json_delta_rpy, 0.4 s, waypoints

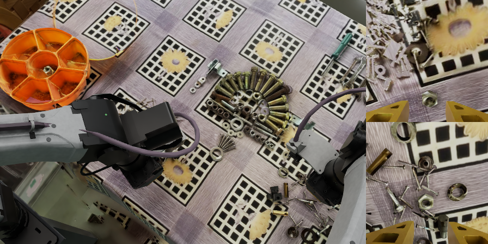R 439 -221 70, 10 0 -99, 98 -16 10, 25. L 248 82 62, 13 -7 -99, -26 -97 4, 28. Camera 154 -91 749, 29 23 -93, 61 -79 0

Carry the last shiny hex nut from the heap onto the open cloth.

{"right": {"position": {"x": 4.1, "y": -11.2, "z": -19.6}, "rotation": {"roll": 0.0, "pitch": 2.5, "yaw": 0.0}}, "left": {"position": {"x": -14.9, "y": 0.7, "z": -13.3}, "rotation": {"roll": 0.6, "pitch": 2.4, "yaw": -1.0}, "grip": 0.30}}
